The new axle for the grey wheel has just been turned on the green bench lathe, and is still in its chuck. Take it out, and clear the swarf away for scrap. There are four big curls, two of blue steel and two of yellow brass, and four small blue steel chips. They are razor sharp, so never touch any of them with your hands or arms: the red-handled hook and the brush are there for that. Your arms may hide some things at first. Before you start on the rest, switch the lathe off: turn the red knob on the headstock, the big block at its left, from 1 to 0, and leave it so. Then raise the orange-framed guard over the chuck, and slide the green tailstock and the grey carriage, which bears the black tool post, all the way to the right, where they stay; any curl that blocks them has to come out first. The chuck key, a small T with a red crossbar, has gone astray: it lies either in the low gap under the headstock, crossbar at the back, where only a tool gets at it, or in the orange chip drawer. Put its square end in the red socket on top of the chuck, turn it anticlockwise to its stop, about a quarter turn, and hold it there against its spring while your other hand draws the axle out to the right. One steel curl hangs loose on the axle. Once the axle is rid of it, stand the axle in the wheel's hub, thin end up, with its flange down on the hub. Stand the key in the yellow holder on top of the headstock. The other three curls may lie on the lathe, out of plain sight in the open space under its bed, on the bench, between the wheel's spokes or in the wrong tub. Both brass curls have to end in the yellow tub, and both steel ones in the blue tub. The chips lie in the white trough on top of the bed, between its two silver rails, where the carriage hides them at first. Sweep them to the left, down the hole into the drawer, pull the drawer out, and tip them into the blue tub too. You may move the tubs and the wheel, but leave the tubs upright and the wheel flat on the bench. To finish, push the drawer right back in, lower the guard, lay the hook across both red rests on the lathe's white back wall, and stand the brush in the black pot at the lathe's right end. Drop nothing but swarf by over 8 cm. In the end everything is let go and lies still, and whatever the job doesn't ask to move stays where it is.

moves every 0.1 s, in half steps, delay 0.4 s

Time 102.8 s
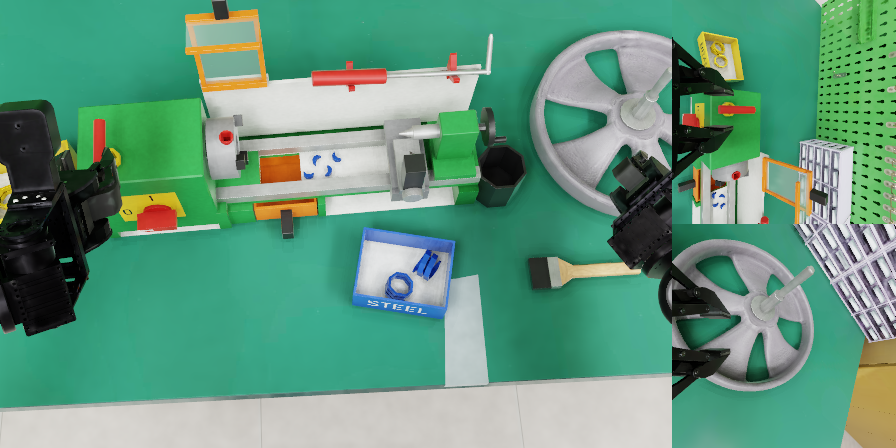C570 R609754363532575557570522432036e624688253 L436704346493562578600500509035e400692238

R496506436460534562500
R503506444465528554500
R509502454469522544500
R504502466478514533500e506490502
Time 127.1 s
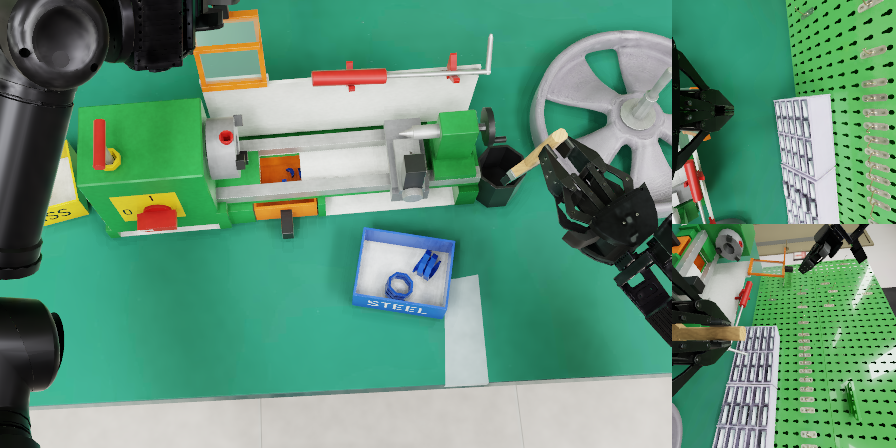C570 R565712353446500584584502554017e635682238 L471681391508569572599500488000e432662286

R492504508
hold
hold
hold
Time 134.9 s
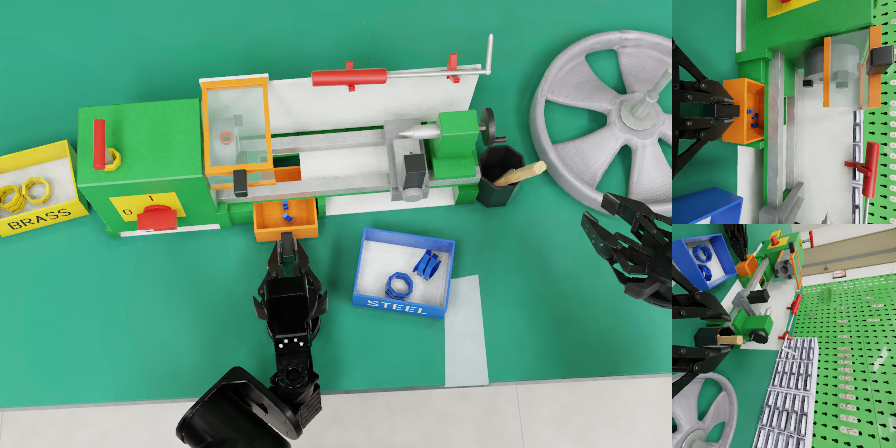C570 R579727340438525575577499564029e642668232 L486767341490532594600501510016e438720225

L523432455502512498490
L539428456502522498490
L571436450498532494490
L601444442495538490490
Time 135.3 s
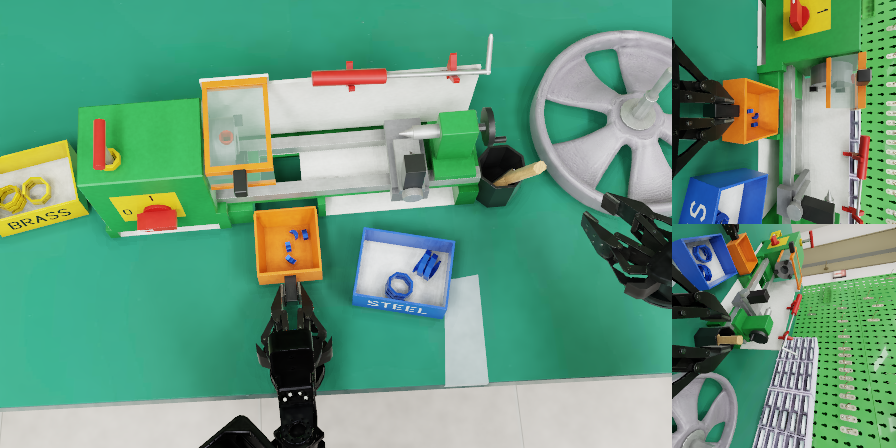C570 R579727340438525575577499564029e642668232 L488763326490532594600501510016e433719216

L618460438495538490490
L623468443493538490490
L621480449493536490490
L615482458495534490490
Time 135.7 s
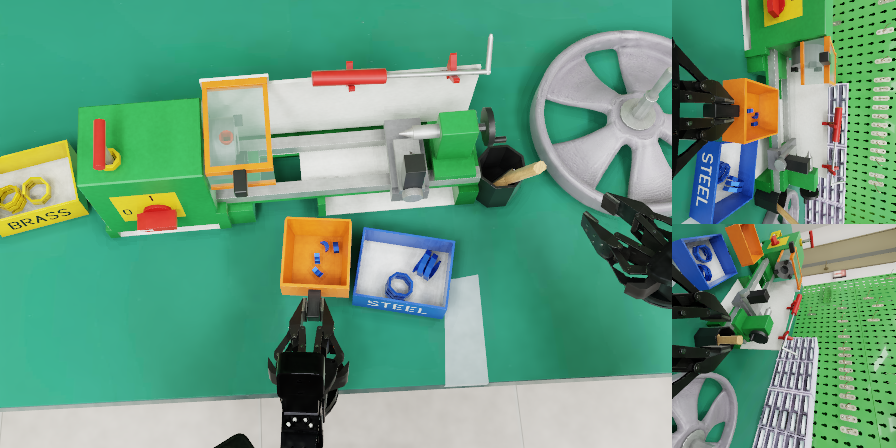C570 R579727340438525575577499564029e642668232 L499750316508533594600498492016e426717213

L586494469496526494490
L561496481498518494490e524510505
L531500490498510498490e516506499
L508500496
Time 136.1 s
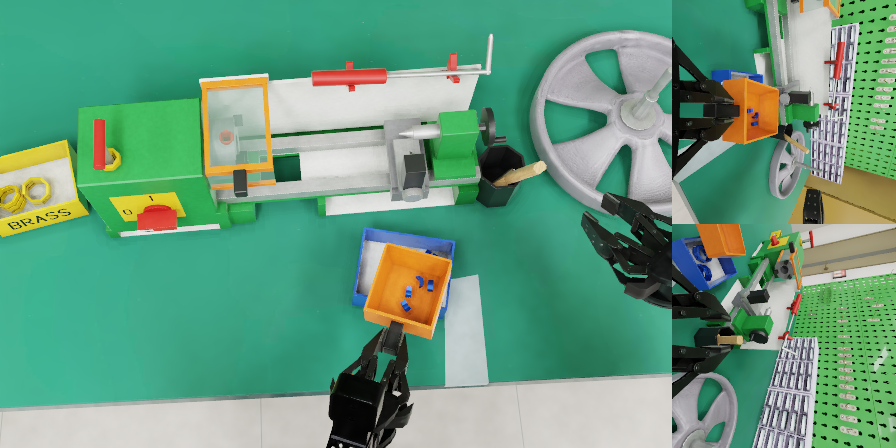C570 R579727340438525575577499564029e642668232 L523745305535537586594490466016e427717215

hold
hold
hold
L498492504489496487490
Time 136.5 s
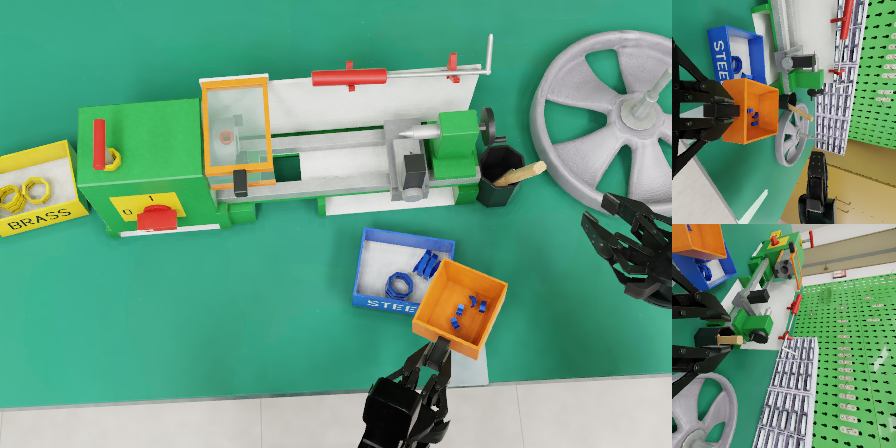C570 R579727340438525575577499564029e642668232 L533745301545537581589487456016e431719216

L494484508477494477490
L487472517464490466490
L485468521454488459490
L480462527452484455490
L478466527450482455490
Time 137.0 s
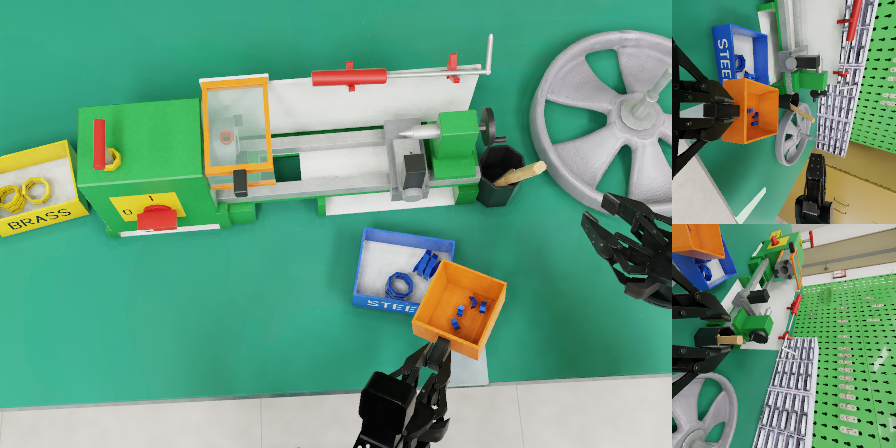C570 R579727340438525575577499564029e642668232 L533744301547540579588479458016e431719216

L476476531455478453490
L476484535457476452490
L474496533457472452490
L474498535459470452490
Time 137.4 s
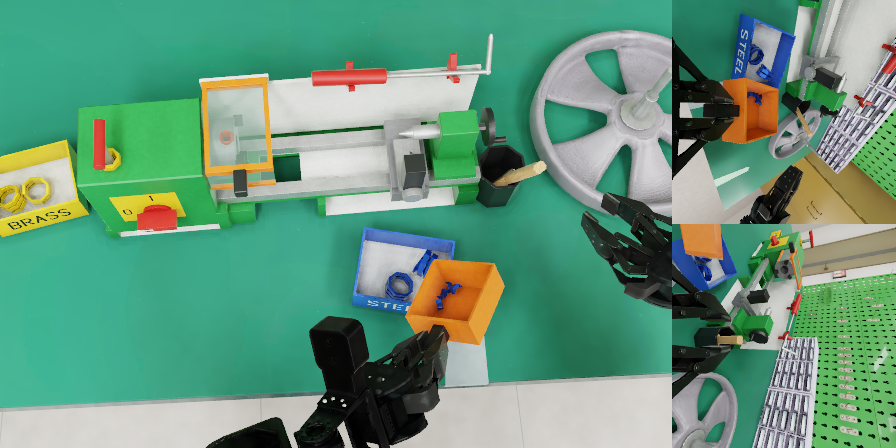C570 R579727340438525575577499564029e642668232 L532739304555550567578441480016e434720213

L476502529459470450490
L474502529459470450490e513502487
L472502527461468448490e505500486
L473504525465468450490
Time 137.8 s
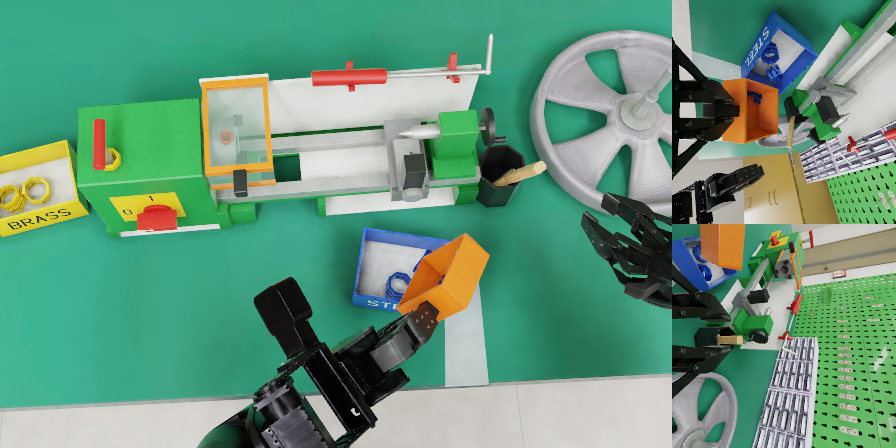C570 R579727340438525575577499564029e642668232 L528735310563549560551415515016e440721210

L473506519467466448490
L471506518467464446490e524498469
L469510512469466448490e512496473
L474510507472470454490
